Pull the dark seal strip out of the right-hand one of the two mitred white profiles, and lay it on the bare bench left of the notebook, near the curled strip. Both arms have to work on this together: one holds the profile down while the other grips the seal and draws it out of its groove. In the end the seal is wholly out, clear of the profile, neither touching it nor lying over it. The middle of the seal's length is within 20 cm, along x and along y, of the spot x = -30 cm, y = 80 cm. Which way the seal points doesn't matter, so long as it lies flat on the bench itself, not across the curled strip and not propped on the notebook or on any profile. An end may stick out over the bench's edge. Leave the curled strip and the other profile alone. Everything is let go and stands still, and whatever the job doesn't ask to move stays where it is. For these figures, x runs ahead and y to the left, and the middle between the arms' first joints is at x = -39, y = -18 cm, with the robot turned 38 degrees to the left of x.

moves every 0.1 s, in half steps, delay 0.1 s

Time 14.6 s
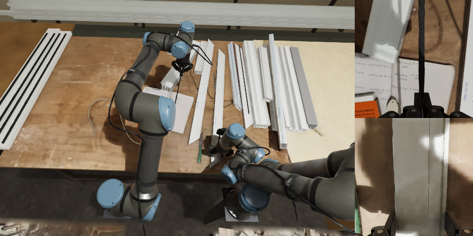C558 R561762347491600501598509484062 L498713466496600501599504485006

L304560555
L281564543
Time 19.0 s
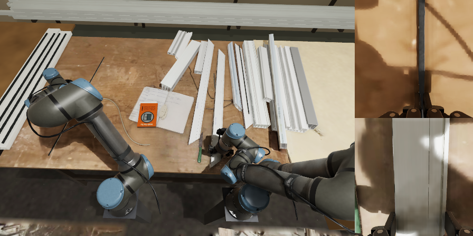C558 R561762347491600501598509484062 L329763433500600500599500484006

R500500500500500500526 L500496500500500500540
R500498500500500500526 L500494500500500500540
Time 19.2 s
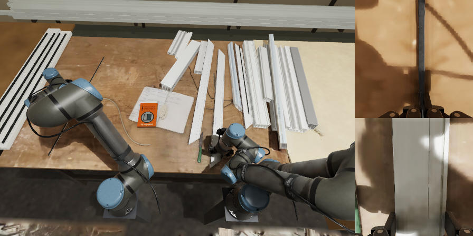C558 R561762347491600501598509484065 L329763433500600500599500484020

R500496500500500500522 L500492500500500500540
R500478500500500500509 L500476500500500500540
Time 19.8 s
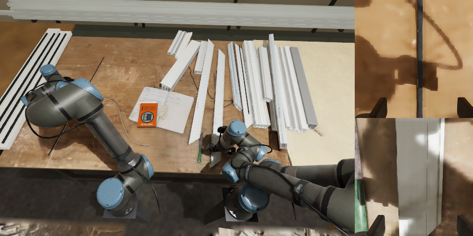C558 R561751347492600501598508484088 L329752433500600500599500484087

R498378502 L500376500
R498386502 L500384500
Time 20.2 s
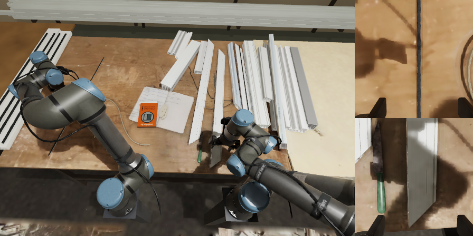C558 R561731347492600501598508484088 L329732433500600500599500484088

R498448500 L498448500
R500478500 L500476500
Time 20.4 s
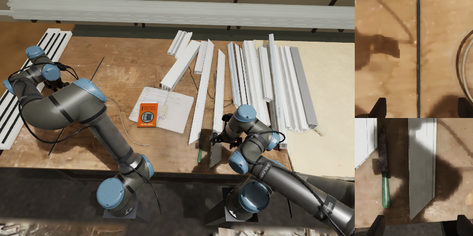C558 R561726347492600501598508484088 L329727433500600500599500484088

R500488502 L500488502
hold
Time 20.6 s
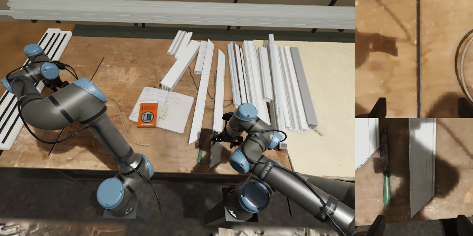C558 R561725347492600501598508484088 L329725433500600500599500484088

hold
hold
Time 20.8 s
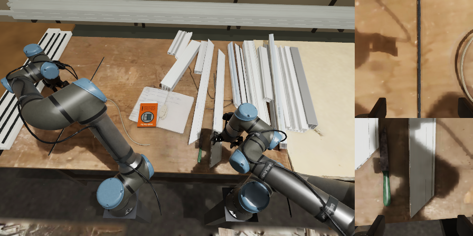C558 R561725347492600501598508484088 L329725433499600501599501484088

hold
hold
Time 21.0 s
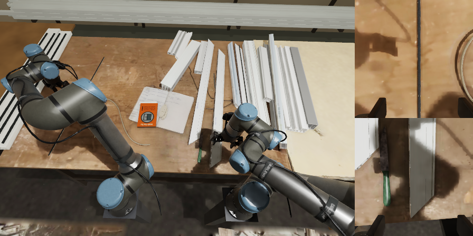C558 R561725347492600501598508484088 L329725433500600501599501484088

hold
hold
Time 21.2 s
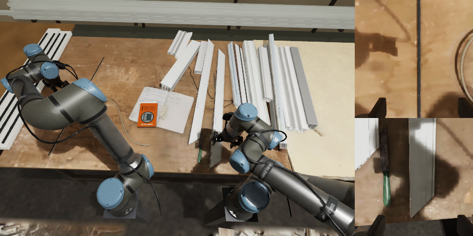C558 R561725347492600501598509484088 L329725433500600501599501484088

hold
hold
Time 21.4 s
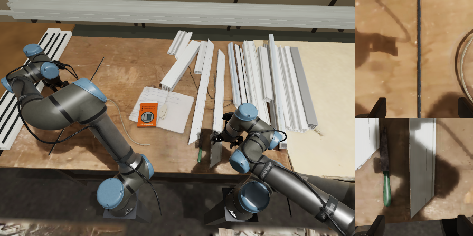C558 R561724347491600501598509484088 L329725433500600501599501484088

hold
hold
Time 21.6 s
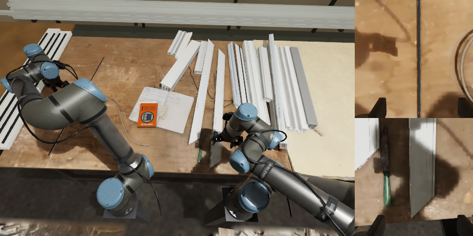C558 R561724347491600501598509484088 L329725433500600501599501484088

hold
hold
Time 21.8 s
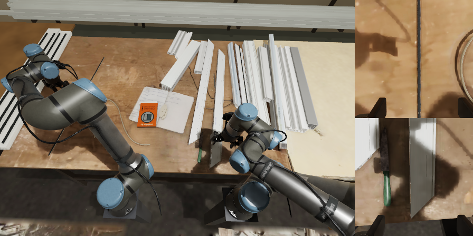C558 R561724347491600501598509484088 L329725433500600501599501484088

done
